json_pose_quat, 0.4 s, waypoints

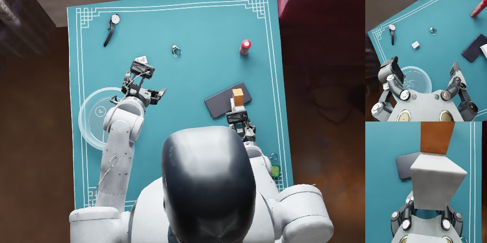R 318 -182 41, 77 6 -63, 13 -99 5, 30. L 444 120 191, 65 -26 -71, -42 -90 -6, 116. Camera 81 35 1677, 15 -1 -99, -8 -100 0
{"right": {"position": [0.318, -0.182, 0.041], "rotation": [0.003, -0.901, -0.068, -0.428], "gripper": 0.030}, "left": {"position": [0.444, 0.120, 0.191], "rotation": [0.056, 0.900, -0.213, 0.377], "gripper": 0.116}}

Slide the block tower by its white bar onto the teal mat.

{"right": {"position": [0.273, -0.195, 0.039], "rotation": [0.001, -0.901, -0.066, -0.429], "gripper": 0.000}, "left": {"position": [0.429, 0.026, 0.141], "rotation": [0.076, 0.879, -0.360, 0.304], "gripper": 0.111}}
